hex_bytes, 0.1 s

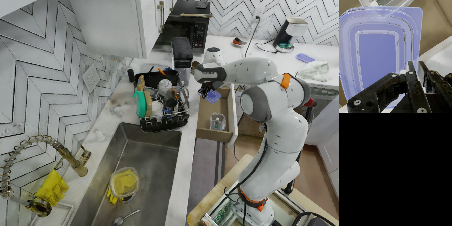R 237 816 854, 1 100 1, -75 1 -67, 12. Camera 872, 0 76 65, 100 0 0

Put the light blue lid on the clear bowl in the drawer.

85A7A87F87FE80699DFFF
